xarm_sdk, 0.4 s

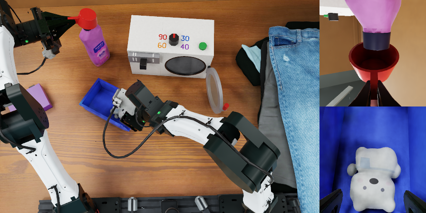R 307 131 37, 29 56 -78, 89 -46 -1, 61. L 507 270 253, 39 -91 -12, 92 39 -1, 7. Camera 28 28 894, 33 -1 -95, -2 -100 0
right.set_servo_cartesian([306.5, 130.5, 37.3, -179.6, -38.9, 62.3])
right.set_gripper_position(570)
left.set_servo_cartesian([507.3, 270.0, 253.0, -174.7, 83.3, 118.3])
left.set_gripper_position(61)

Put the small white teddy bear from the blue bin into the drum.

right.set_servo_cartesian([309.3, 137.6, 24.3, -180.1, -39.0, 61.5])
right.set_gripper_position(573)
left.set_servo_cartesian([508.6, 275.0, 230.0, -170.6, 83.1, 122.8])
left.set_gripper_position(0)
